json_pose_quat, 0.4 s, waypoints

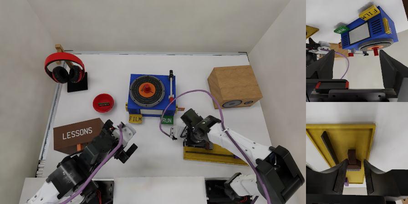R 207 -190 36, 1 1 -100, 100 -10 1, 36. L 190 148 195, 66 -49 -57, 67 73 14, 87. Camera 35 49 887, 41 -2 -91, -1 -100 2
{"right": {"position": [0.207, -0.190, 0.036], "rotation": [0.001, 0.740, 0.672, 0.007], "gripper": 0.036}, "left": {"position": [0.190, 0.148, 0.195], "rotation": [0.450, 0.351, 0.814, -0.109], "gripper": 0.087}}

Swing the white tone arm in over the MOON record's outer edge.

{"right": {"position": [0.216, -0.189, 0.109], "rotation": [-0.040, 0.808, 0.583, 0.072]}, "left": {"gripper": 0.089}}
